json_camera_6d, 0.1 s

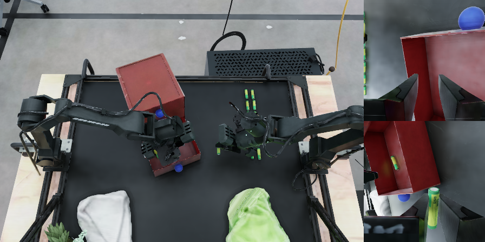R 131 88 1001, -75 27 61, 66 33 67, 9. L -9 82 990, 51 27 82, -83 40 38, 21. Camera 1037, -1 -42 -91
{"right": {"position": [0.131, 0.088, 1.001], "rotation": [0.023, -0.906, 0.423, 0.665, 0.330, 0.671], "gripper": 0.009}, "left": {"position": [-0.009, 0.082, 0.990], "rotation": [0.224, 0.875, -0.429, -0.831, 0.401, 0.385], "gripper": 0.021}}

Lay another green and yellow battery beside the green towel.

{"right": {"position": [0.143, 0.093, 1.003], "rotation": [0.021, -0.906, 0.422, 0.723, 0.306, 0.620], "gripper": 0.000}, "left": {"position": [-0.016, 0.085, 0.994], "rotation": [0.258, 0.867, -0.427, -0.855, 0.410, 0.317], "gripper": 0.021}}
